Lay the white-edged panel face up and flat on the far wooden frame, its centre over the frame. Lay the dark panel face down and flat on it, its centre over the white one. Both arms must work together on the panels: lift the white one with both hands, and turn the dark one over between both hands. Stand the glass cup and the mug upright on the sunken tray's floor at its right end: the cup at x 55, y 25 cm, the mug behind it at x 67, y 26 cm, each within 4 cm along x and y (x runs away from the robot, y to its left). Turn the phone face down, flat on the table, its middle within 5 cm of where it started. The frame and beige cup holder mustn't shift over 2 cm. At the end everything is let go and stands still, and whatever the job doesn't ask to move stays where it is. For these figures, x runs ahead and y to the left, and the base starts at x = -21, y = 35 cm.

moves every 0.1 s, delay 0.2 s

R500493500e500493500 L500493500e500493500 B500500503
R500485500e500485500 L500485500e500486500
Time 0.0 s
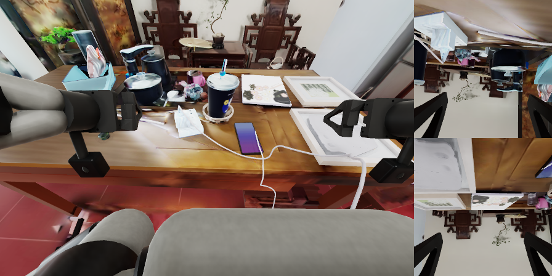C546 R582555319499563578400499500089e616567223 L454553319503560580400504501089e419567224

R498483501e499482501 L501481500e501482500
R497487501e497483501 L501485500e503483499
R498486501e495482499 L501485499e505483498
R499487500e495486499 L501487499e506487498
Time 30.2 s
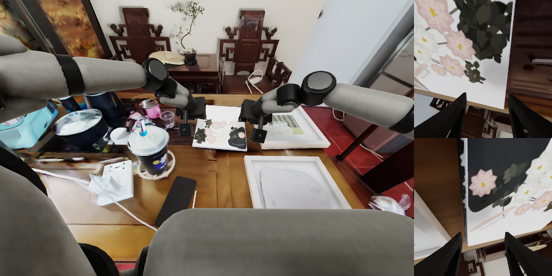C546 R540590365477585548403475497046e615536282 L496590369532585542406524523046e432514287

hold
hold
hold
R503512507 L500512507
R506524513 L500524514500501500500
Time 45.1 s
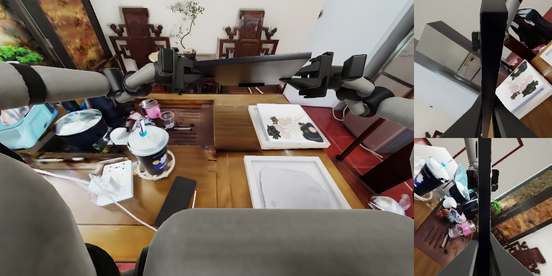C546 R551537347400498501502419559010e622533270 L508536347600501500500580440010e427513280

R501496499478499498491 L501498498477501501491
R500496498478499498491 L500498497477501500491
R500497498478499498491 L500499496476501501491
R500497498477499499491 L500500496476501501491
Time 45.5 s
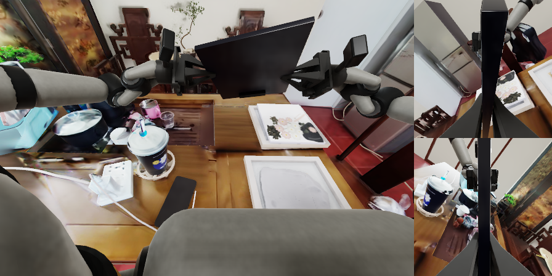C546 R551537348400498501502444583010e623526266 L508535348600500500500556417010e427510276

R500497497478500499491 L500499496477501500491
R500496497478500499491 L500500496477501500491
R500496498478499499491 L501499497476501500491
R500495499478499499491 L500498497476502500491
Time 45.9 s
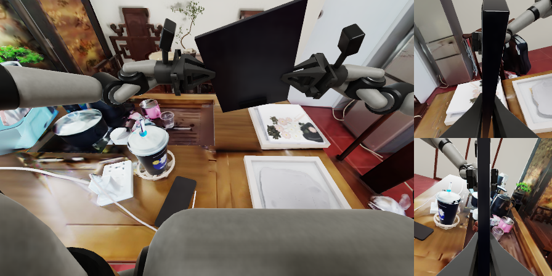C546 R551537347400499501501476597010e623520263 L508535348600501501501524403010e426508272

R500495498478499499491 L500498496477502500491
R500495498478499499491 L500497496477502500491
R500495498478499500491e502497498 L500497496477502500491
R499495498478499500491e502499500 L500497496477502500491
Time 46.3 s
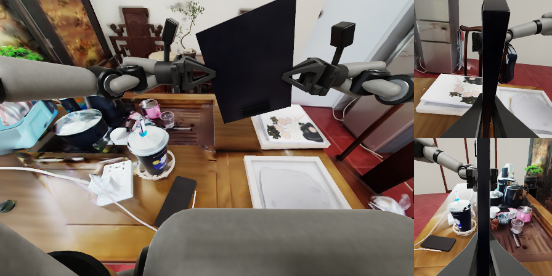C546 R551537347400500501501511599010e622517261 L508536348600501501501489401010e426505269

R499498498477500500491 L500498496476502500491
R499497499477500500491 L500499496476502500491
R499494501479500500491 L499495499478502500491
R499493501479500500491 L499494499478501499491
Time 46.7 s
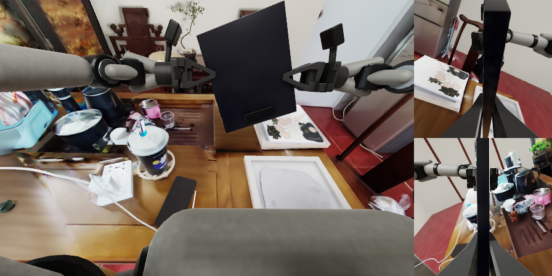C546 R551538346400500500500545589010e622516261 L508536347600501501501454411010e426503268

R499494501479500500491 L499495499477501499491
R499494501478500500491 L500495499477501499491
R500493502479500499491 L500494500477501499491
R499493502479500499491 L500495499477501499491
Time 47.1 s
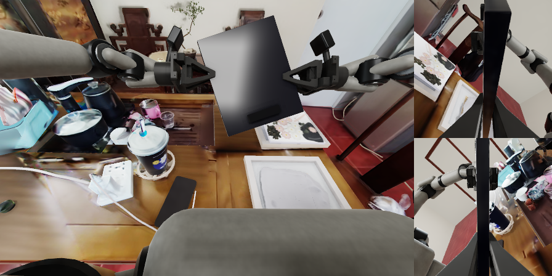C546 R551538346400500500499573568010e622517264 L508536347600502500501427432010e428502270

R499494502480500499491e498510514 L500495499478501499491
R499495502480500499491e497509514 L500496499479501499491
R500497503484500500491 L500497499482501499491
R500498502487501500491 L500498499485501499491
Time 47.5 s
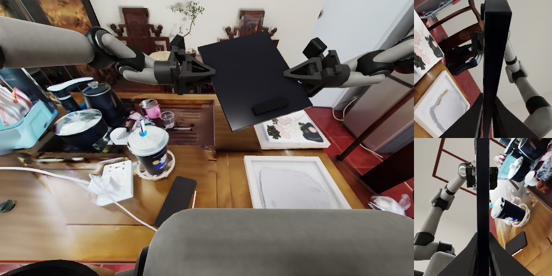C546 R551536346400500499500591541010e621520269 L508536347600502500501409459010e430501273

R499496501494501499491 L500497498492502498491e499504505
R500495502 L500497499498501498491e497504502
R500496502 L501497499
R500497502 L500498497
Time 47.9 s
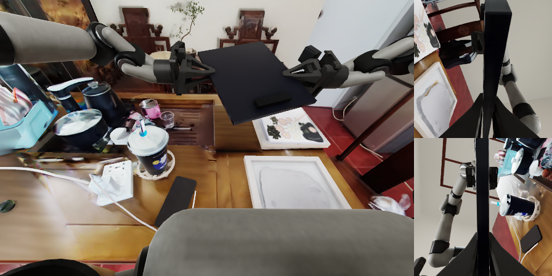C546 R551537346400500499499597526010e620522272 L508536348600502500502403475010e431502276

R500497502 L500498497
R500496502 L500498497
R501497501 L501498498
R501498501 L501498498
L501498498
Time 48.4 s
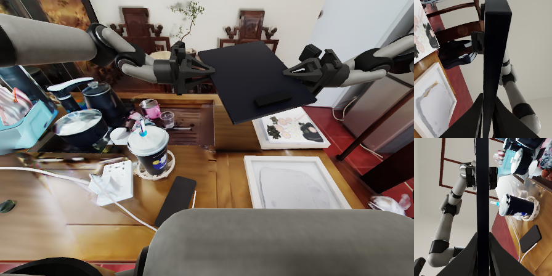C546 R551536346400500499500597526010e620521272 L508536348600502500502403474010e431502276

L501498498
L501498499
L501498499
L501498499
L500499499500500500536
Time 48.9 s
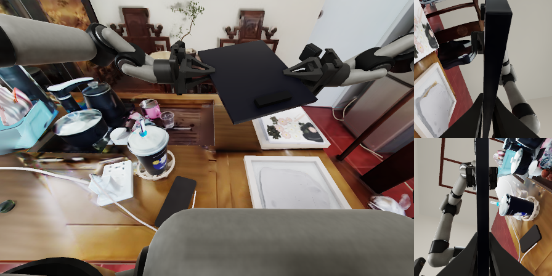C546 R551536346400500499500597526010e620521272 L508535347600501500501403474010e431502276

L500499499500501500536
L500500500500500500528
R498497499 L498502503500499501508
R498496499 L498504502
R499496499 L498503502
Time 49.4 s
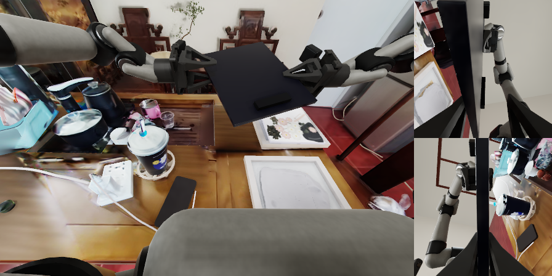C546 R551537347400503500502596526010e620521272 L509534346600499498499403475043e431502276

R499497499 L498502502
R509499502 L479502502
R520501506499501501491 L461502501500499502500
R535515514496507496491 L456504508501497505500
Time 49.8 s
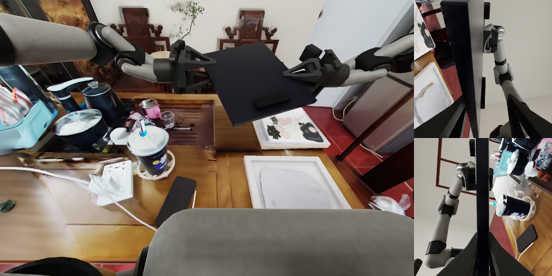C546 R552537347400502500502596527010e620521272 L508534347600500498500403475044e431502276

R543526517494511494491 L462508514503495509500
R550532520493514492491 L473510517504495512506
R553532521493516492491 L477511519504495514506
R553531521493516491491 L477514521504494517507
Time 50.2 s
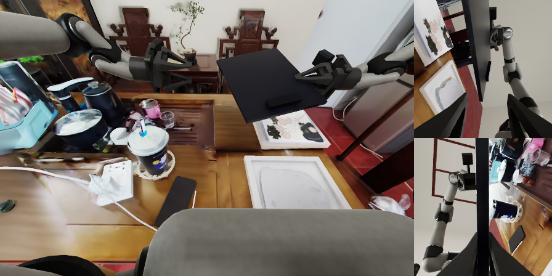C546 R566543353401507511509597522010e620523273 L492537351599510504511405472045e429502274

R553531521493515490491 L479512521504494517500
R552531521493515491491 L479511521505494517505
R549531521493515492491 L478511521505494516500
R540535517494512493491 L478512521505494516506
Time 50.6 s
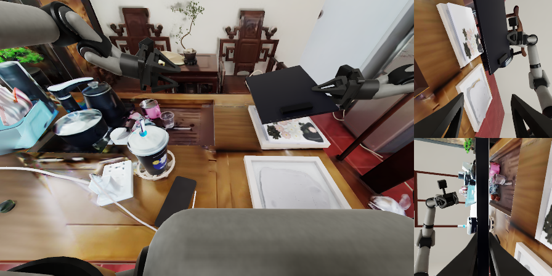C546 R589556362408522533526596508010e620526274 L482544359594532513535411470052e430502275

R531535514495509494491 L478512522505494517505
R514538507497504498491 L479512522505495517506
R501538502 L479513522505495517500
R498530500 L480515521505494516505
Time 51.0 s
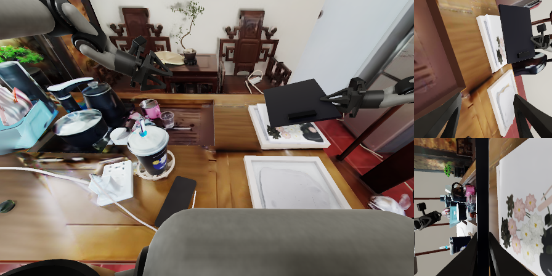C546 R605570369417533545535593496010e619531279 L472550367582552524557424469058e432501277

R498521500 L480516520505494516500
R499506502e498498502 L480518519505494517506
R500503502e498494502 L479521518504494518505
R500500501500500499523 L480520517504494517506
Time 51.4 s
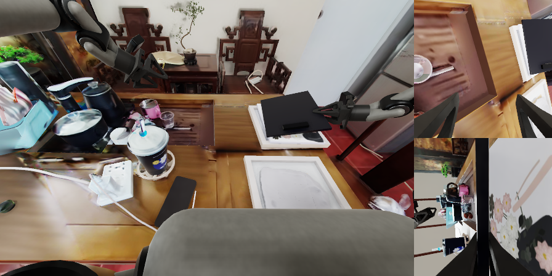C546 R605581369417532545534594495010e618537280 L463556376566567535575442470064e434501280

R500498501500500498523 L481520518504494516500
R504513500499500498518 L481522517504494517505
R507528499 L481523517504494517500
R506532498 L482525516503494517506
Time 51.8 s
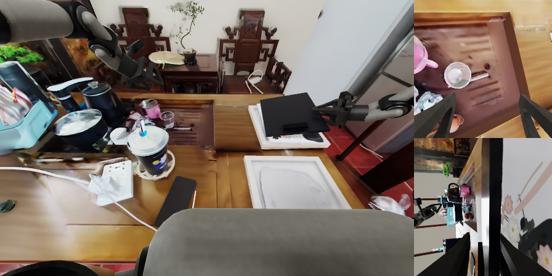C546 R605581370417532545534594496030e618537281 L454563384544577545590464474070e436501282

R502531497 L481526515503494517505
R508515495 L482526515503495515505
R516503492 L483526515503495513500
R520499490 L483529513502497510500
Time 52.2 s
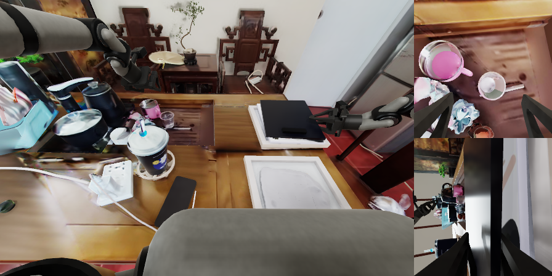C546 R607592369417532545534594495031e616541283 L446572391521582553597488481076e438504286

R522500489499502498500 L485532511500499506500
R520487489499505494500 L485535509499499503500
R520476489499507490500 L489535509
R521470488498509486500e512457469 L497522505
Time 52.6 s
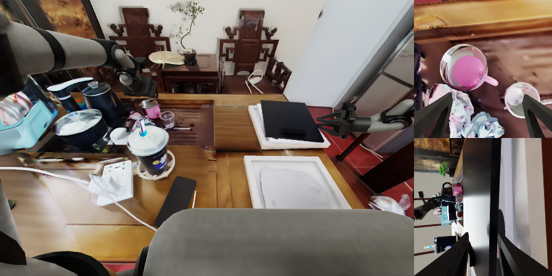C546 R613590366418532547534594496031e617539281 L438582397507582556599501486078e440510291

R523468488497511485500e507452469 L504507503
R516476494499507490500 L505498503
R509488498500502495500 L504496503
R502505497 L503497502
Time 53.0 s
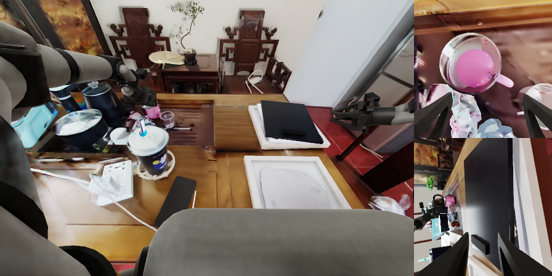C546 R619578363429544555546588490031e622526271 L435592397506584555599501487078e441515295

R500510497 L503497502
R501509497 L502497502
R502508496 L502498501
R501505497 L501498501
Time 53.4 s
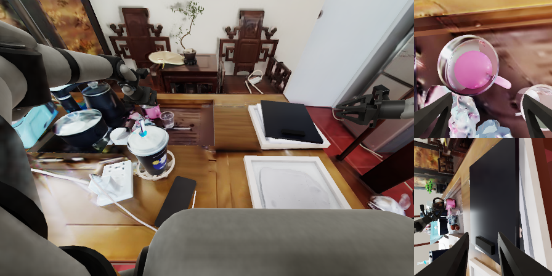C546 R620575363431544557548587491031e622524269 L436591398507583555599501486078e441515295

R501503498
hold
hold
hold
